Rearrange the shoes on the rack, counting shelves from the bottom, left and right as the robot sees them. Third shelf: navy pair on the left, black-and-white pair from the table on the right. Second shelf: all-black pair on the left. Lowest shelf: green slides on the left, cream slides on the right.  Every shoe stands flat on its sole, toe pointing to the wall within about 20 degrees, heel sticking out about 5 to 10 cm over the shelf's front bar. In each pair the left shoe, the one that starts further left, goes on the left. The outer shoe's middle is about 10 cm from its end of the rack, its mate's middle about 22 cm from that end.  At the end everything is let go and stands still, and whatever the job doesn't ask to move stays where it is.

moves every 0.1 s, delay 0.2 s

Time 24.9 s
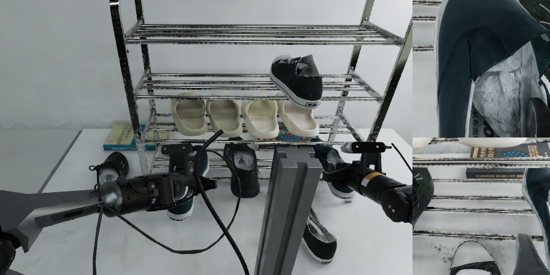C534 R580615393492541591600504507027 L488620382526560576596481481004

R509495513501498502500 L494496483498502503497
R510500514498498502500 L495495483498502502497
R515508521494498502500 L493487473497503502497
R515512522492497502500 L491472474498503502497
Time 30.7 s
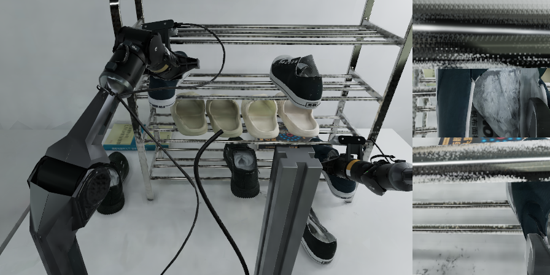C534 R588633420491550586599509505009 L477563423519554582598485487004

R501502499
R501502499
R501502499
R501501499
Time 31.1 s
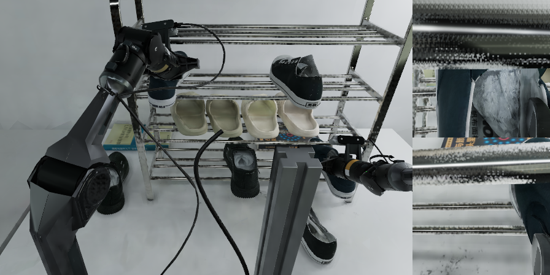C534 R588633420491550586599509506005 L477563423519554582598485487004

hold
hold
R500496499500499500496
R499491498500497500496
R498487498500496500496
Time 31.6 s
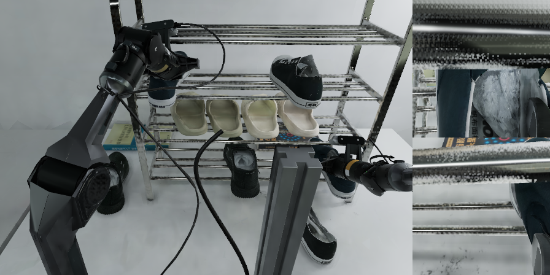C534 R588633420490549586599510506005 L477563423519554582598485487004

R497484497500496499496
R497485499501497499496
R497486501502498499496
R498486502503499499496
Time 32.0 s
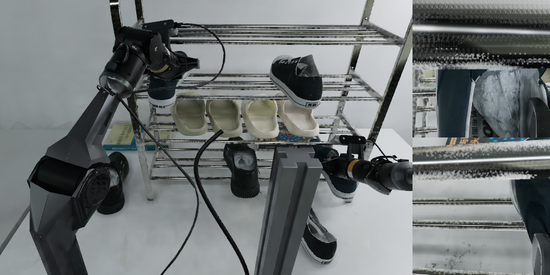C534 R587633419487552585599511509005 L477563423519554582598485487004

R498486502504499499496
R499486503504499499496
R499486503504499499496
R498487502503499499496
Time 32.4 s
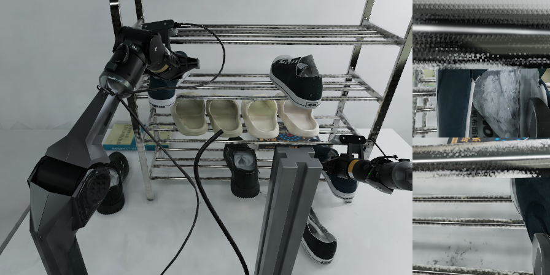C534 R587633419486552584599511509005 L477563423519554582598485487004

R499488502
R499490503
R499493503
R499497502
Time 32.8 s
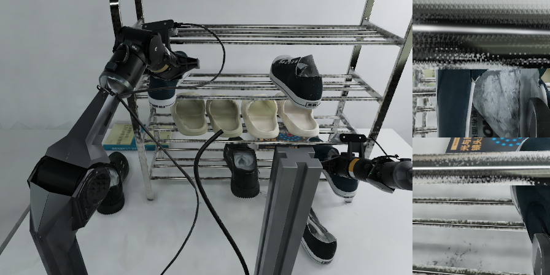C534 R587631419486551585599509510005 L477563423519554582598485487004

hold
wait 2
R493500488
R486500477500499501496
R477499462500498501496
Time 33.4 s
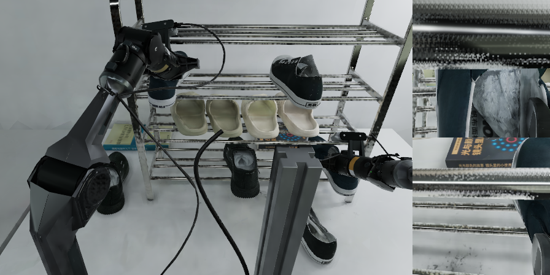C534 R587630419486550585599509510004 L477563423519554582598485487004

R472499452500497501497
R466495443499497500497
R461492439498497499497
R460491439495498499497
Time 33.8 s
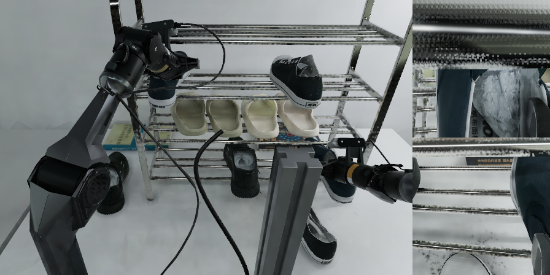C534 R579627408483548586599509514004 L477563423519554582598485487004

R461493440493499499497
R466496445492500500497
R472497450493500499497
R476497454494499497497
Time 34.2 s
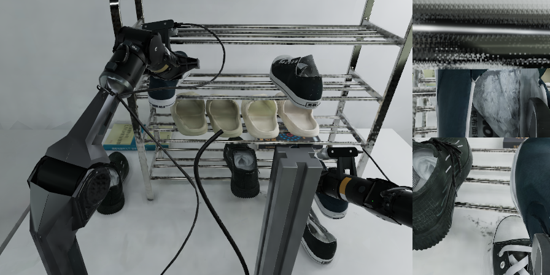C534 R563621388478550584598511519004 L477563423519554582598485487004

R478496457494499496497
R478494459496499497497
R477493460497499497497
R473493460497499497497
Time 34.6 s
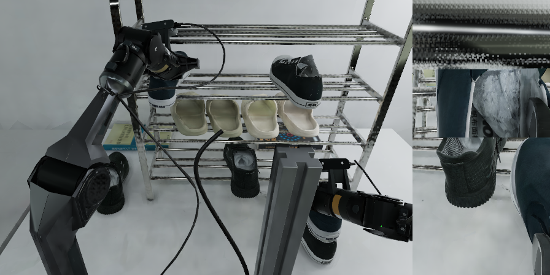C534 R551619371474557578597514522004 L477563423519554582598485487004

R469492460498499497497
R462494468500499497497
R457496475502499497497
R451499490504500498497
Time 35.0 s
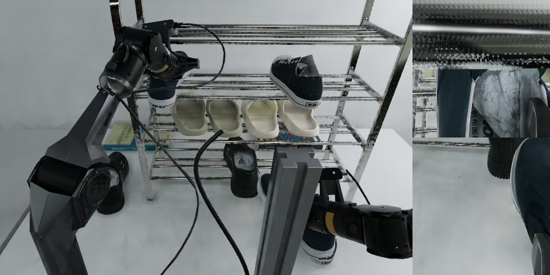C534 R539615356468561573595518527004 L477563423519554582598485487004

R446500501506500498497
R444502519509501498497
R442503531510500499497
R443507545511502499497
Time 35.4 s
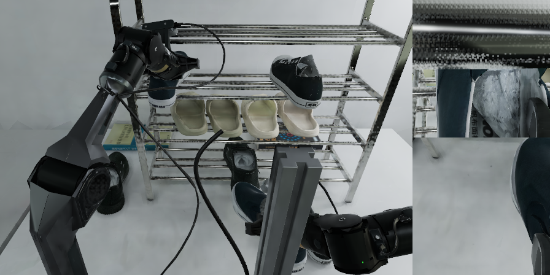C534 R521615351467562571594518528004 L477563423519554582598485487004

R445510555511503498497
R453513565511506496497
R460515571511508496497
R468516576511509496497
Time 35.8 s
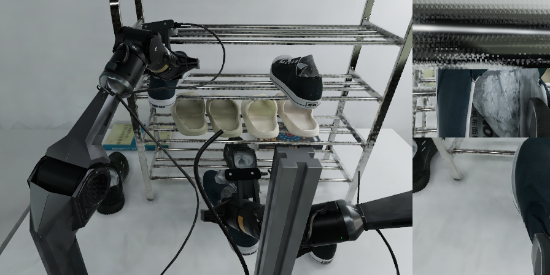C534 R501618364467556576594518528004 L477563423519554582598485487004

R474516579511509496497
R481515581510510495497
R486514582509510495497
R496512579506509496497
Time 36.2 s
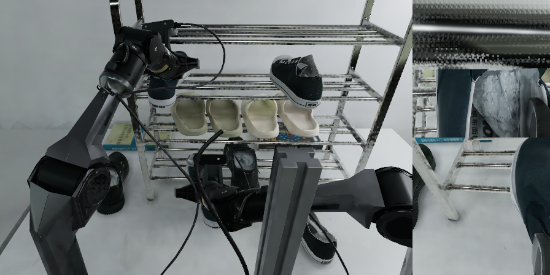C534 R488624388474551582597515521004 L477563423519554582598485487004

R503510574504508496497
R511506564501506495497
R515504555499506496497
R513511537499504496497
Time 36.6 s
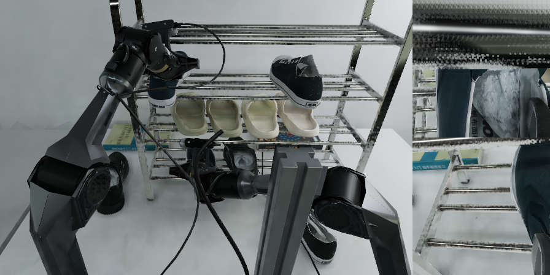C534 R485628412482548586598515512004 L477563423519554582598485487004

R510517524500503496497
R507516512501501496497
R505511506501501496497
R504503504502500497497
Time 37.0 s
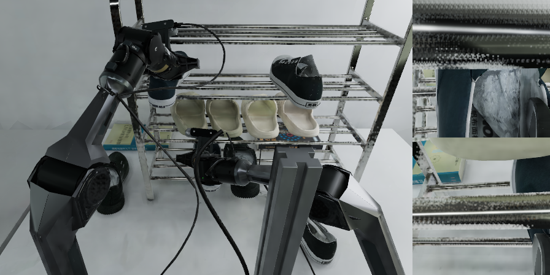C534 R489631424487550586599514506004 L477563423519554582598485487004

R505500503502500496497
R504500503502501496497
R505500503502501496497
R504500503502501497497
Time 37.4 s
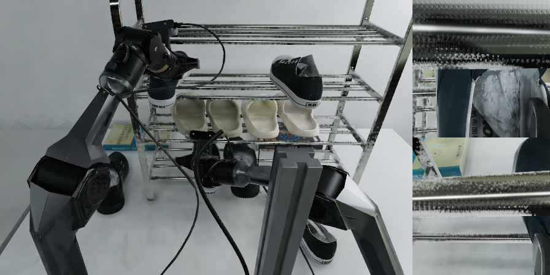C534 R488633425486551585599515507004 L477563423519554582598485487004

R504500502502501497497
R504500501
R503501500
R502502500
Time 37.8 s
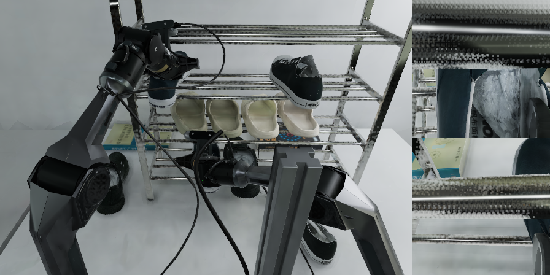C534 R488633425487549586599512508004 L477563423519554582598485487004

R501502500
hold
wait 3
R501501500499500500515
R501502500499500500515
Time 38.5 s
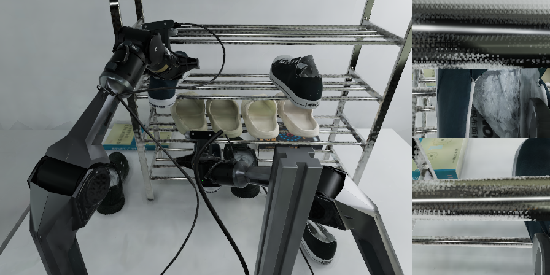C534 R489633425488549586599511507004 L477563423520554582598485487004

R499498499500500500510 L500500500500500500515
R498497499 L500501500500500500515
R499492500 L502498500500500500511
R500486501 L503499497
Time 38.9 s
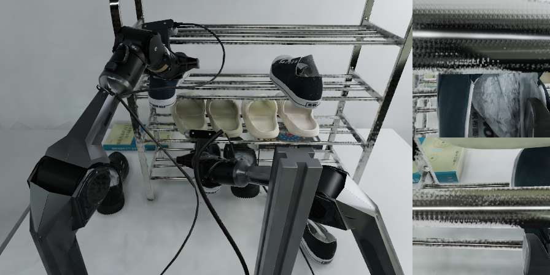C534 R489631426488548587599511508018 L477562423519552583598485486012

R501488492 L502498497497500501500
R502492483497500501500 L501499498496500501500
R502498475496501501500 L500496499497500501500
R500503470496500501500 L499493499499500500500
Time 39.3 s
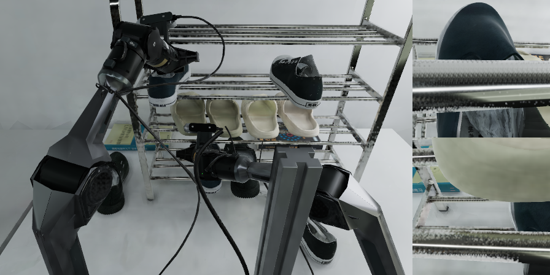C534 R489625426488546588599510508018 L477558424520550585598485486018

R503505469494500500500 L498493495499500500500
R508504470493500500500 L497493491500500499500
R523500468488497498507 L502498486
R535499464483495496507 L506500482498499501500
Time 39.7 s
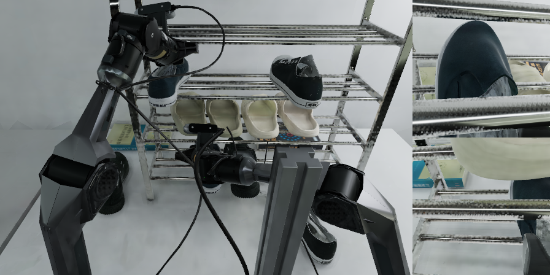C534 R489621417487547587599510509018 L477552424520546586598485485018

R548504456477492494500 L518504475498498502500
R555511451474490494500 L527510471498497504500
R560520450473489494500 L527523474497495505500
R561525450472488495500 L524532478497493505500
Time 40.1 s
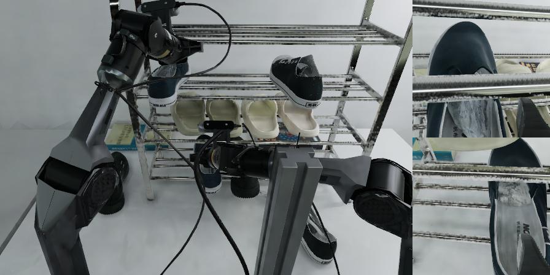C534 R502617405486561578599506513024 L481551418521545587598487484018

R562529454473488496500 L516547484497490506509
R562530457474488497500 L511558486498489506509
R563532458475489498500 L506570491499489506505
R563533457475489499500 L503576495500490506500
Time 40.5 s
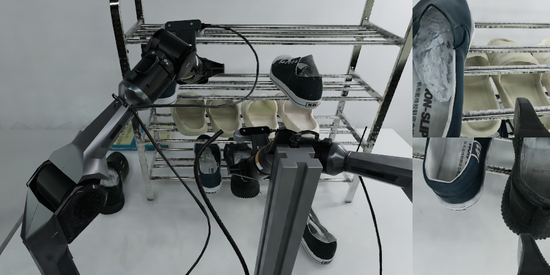C534 R525621390483581556597504523024 L490562411512548587599494490024

R560533458476490500500 L500578498501491506500
R557532458477490501500 L498579500501492505500
R548531465480491502500 L496575501502492505500
R541530471482493503500 L495574501502493505500
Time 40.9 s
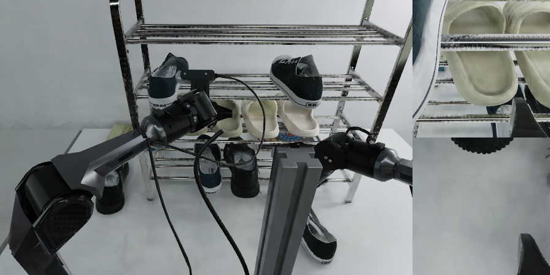C534 R548630377482593532595508532024 L492587409500549587600502499026

R529528480486495504500 L495568502502494505500
R522526486489496505500 L495563502501495505500
R509518492493498505500 L494550503501496504500
R501512496495500504500 L493541503501496504500
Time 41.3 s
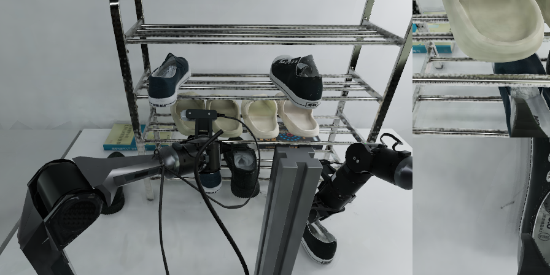C534 R564638368480597514592513538024 L491610409493547588600507504026

R496508497496501504500 L494525501501497503500
R495506498496502503500 L493513500501497502500
R494506498496502503500 L493506499501497502500
R494506498497502503500 L492505499501497502500
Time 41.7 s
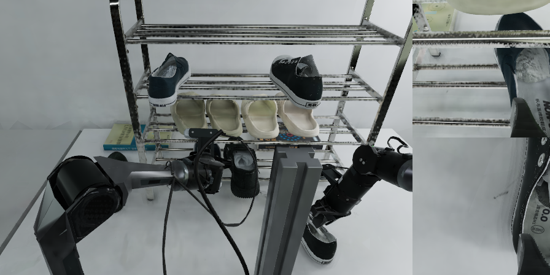C534 R566640367479597512590515540024 L492621410492546588600509505026

R495505499498502503500 L492505498500497502500
R497503499498502502500 L492506498500497503500
R498502500 L493504499500497502500
R500500501 L494502499500498502500
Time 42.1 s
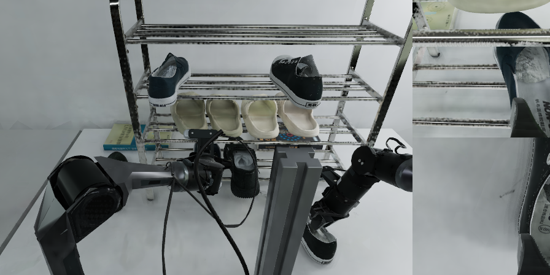C534 R565642366477597509590518539024 L492622410492546588600508505026

L496500499
hold
hold
hold
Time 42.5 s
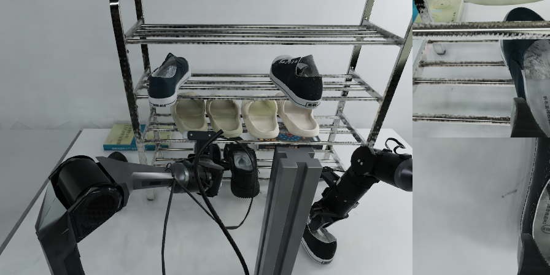C534 R565642366476597508591519538024 L490623410489546588599510507026

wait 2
R498510502 L500502513501499500500
R495520504 L500505525501498500500
R494526504 L500510534
R494527503 L500512538501498498500
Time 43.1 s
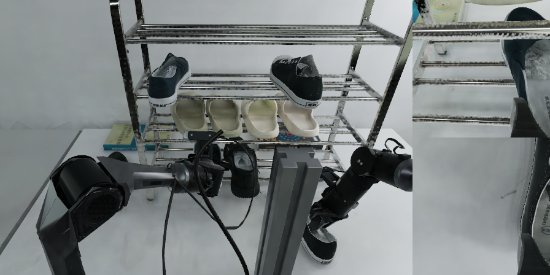C534 R565643367476597508591519537024 L490624411488546588599511508026

R495522502 L501516533
R496518501 L502519527
R497510500 L502518519
R498505500 L502515515
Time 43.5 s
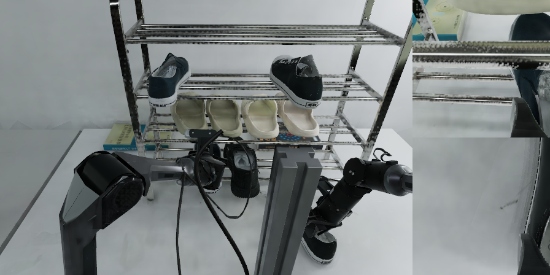C534 R564651368476597508591519536024 L489629422485545588599513510027

R498502500 L502507510
R498502499 L502503507
R498502499 L503503504
R498501499 L503503504
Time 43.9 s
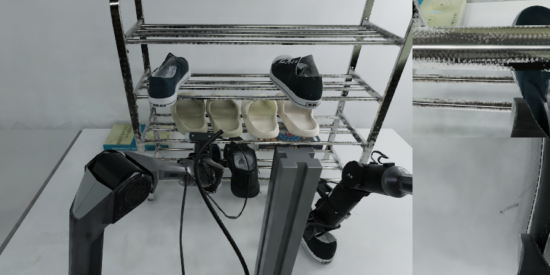C534 R564653368476597509591519536024 L489633425485544588599512510027

R499501499501499500476 L503504503
R499501499501499500476 L503504503
R500500500501500500490 L502503502
R503500501 L502503502
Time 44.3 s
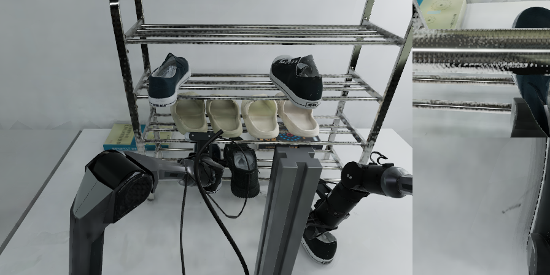C534 R563653368476597508591520537007 L489633426486544588599511510026

R503500501 L501503501
R502500501 L501502500
R502500501 L501502499499500500474
L501502500499500500474
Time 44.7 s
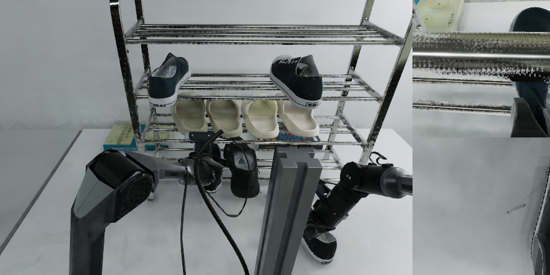C534 R562653367475597508591520537003 L489633426486545588599510510026

L500501500499500500487
L501501499499500500495
L501502499
hold
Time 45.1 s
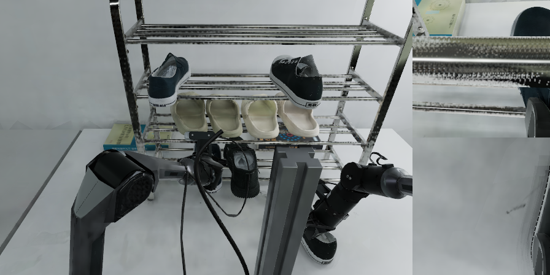C534 R562653367475597509591520537003 L489633427486545588599511510005

hold
hold
R502496496
R504492491
R505489487 L501495499
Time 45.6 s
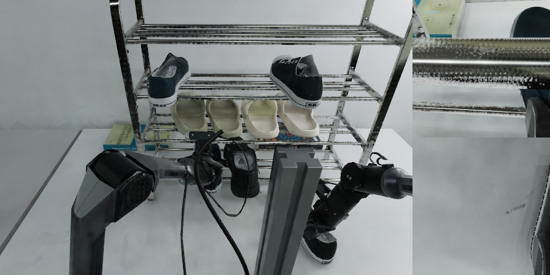C534 R562653367475596509591520537003 L489633427486545588599511510005

R504485485 L501490498501500499496
R500486490 L500487497
R497489496 L500484496
R496492500 L500485496
